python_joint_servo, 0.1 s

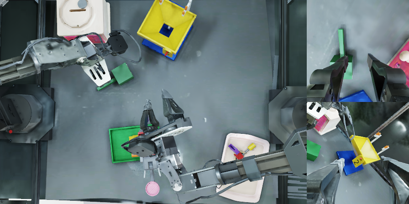R joints 21 23 2 -78 88 73, 45 8 232, 93 30 -21, 37 -65 67, 59. L joints 29 0 33 1 57 -4, 150 200 81, 0 -1 -100, 85 52 -1, 35. Camera 6 -4 876, 5 3 -100, 1 -100 -3
right.servo_j([0.361, 0.395, 0.039, -1.354, 1.530, 1.268])
right.gripper.move(0.059)
left.servo_j([0.509, 0.000, 0.568, 0.011, 0.988, -0.063])
left.gripper.move(0.035)

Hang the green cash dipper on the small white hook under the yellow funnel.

right.servo_j([0.365, 0.381, 0.031, -1.364, 1.536, 1.272])
left.servo_j([0.477, 0.018, 0.569, 0.012, 0.967, -0.097])
